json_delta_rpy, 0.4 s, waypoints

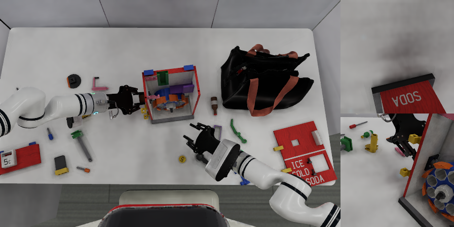R 287 -76 99, 52 62 -59, 84 -49 24, 35. L 398 88 101, 30 -68 -67, 95 12 30, 26. Camera 147 -11 866, 25 0 -97, -1 -100 0

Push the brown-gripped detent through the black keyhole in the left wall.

{"right": {"position": {"x": -0.3, "y": 0.0, "z": -0.4}, "rotation": {"roll": 0.2, "pitch": 0.2, "yaw": -0.1}, "grip": 0.61}, "left": {"position": {"x": 0.7, "y": 1.1, "z": -0.4}, "rotation": {"roll": 1.1, "pitch": -6.9, "yaw": 0.2}, "grip": 0.69}}
